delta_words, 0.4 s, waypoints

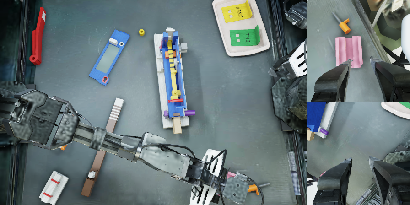R 297 654 248, -41 91 9, 78 30 54, 25. L 179 800 -39, 59 76 -25, -36 -3 -93, 28. Camera 874, -1 97 24, 100 1 0

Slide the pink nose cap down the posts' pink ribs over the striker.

R left 1 away 1 tipaway 0 close 1 L right 13 down 18 near 8 tipleft 1 open 1
